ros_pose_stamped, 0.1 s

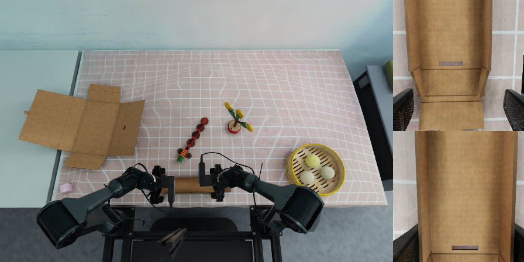R 134 -85 13, -1 26 -97, 100 2 0, 69. L 125 121 31, -2 -25 -97, -100 2 2, 84. Camera 6 -21 1016, 35 0 -94, 0 -100 0
right_pose: {position: {x: 0.1344, y: -0.0854, z: 0.0133}, orientation: {x: -0.694, y: -0.708, z: -0.090, w: 0.093}}
right_gripper: {position: 0.0688}
left_pose: {position: {x: 0.1246, y: 0.1209, z: 0.0306}, orientation: {x: 0.696, y: -0.707, z: 0.082, w: 0.097}}
left_gripper: {position: 0.0837}

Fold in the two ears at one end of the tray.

right_gripper: {position: 0.0641}
left_pose: {position: {x: 0.1302, y: 0.1160, z: 0.0286}, orientation: {x: 0.701, y: -0.701, z: 0.092, w: 0.094}}
left_gripper: {position: 0.0635}
